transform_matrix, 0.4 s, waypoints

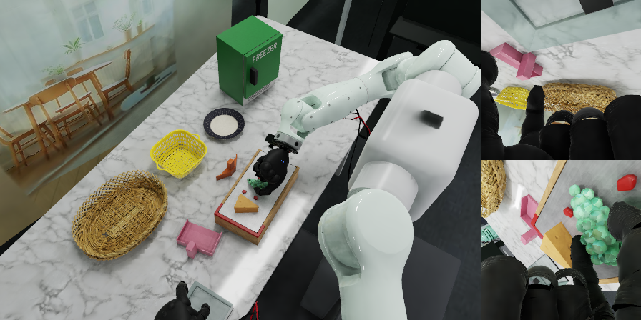R 309 14 92, 22 15 -96, 13 -98 -12, 34, tips -1 -120 201, 0 -165 191, -10 -130 105, 7 -131 92, 23 -123 99. L 253 407 119, 1 -59 -80, 100 3 -1, 47, tips -36 114 208, -39 178 193, -21 130 100, -12 126 86, 11 123 92. Camera 24 545 1079, 32 -48 -82, -83 -55 0
right matrix: 0.967 0.127 0.220 0.309 0.095 -0.984 0.148 0.014 0.235 -0.123 -0.964 0.092; gripper: 0.034; thumb: -0.001 -0.120 0.201; index: 0.000 -0.165 0.191; middle: -0.010 -0.130 0.105; ring: 0.007 -0.131 0.092; little: 0.023 -0.123 0.099
left matrix: -0.027 1.000 0.007 0.253 0.803 0.026 -0.595 0.407 -0.595 -0.010 -0.804 0.119; gripper: 0.047; thumb: -0.036 0.114 0.208; index: -0.039 0.178 0.193; middle: -0.021 0.130 0.100; ring: -0.012 0.126 0.086; little: 0.011 0.123 0.092

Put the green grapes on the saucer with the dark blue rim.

right matrix: 0.969 0.126 0.214 0.309 0.094 -0.984 0.153 0.014 0.230 -0.128 -0.965 0.091; gripper: 0.014
left matrix: -0.037 0.999 0.040 0.264 0.784 0.053 -0.618 0.354 -0.620 0.008 -0.785 0.129; gripper: 0.060; thumb: -0.040 0.110 0.208; index: -0.042 0.182 0.193
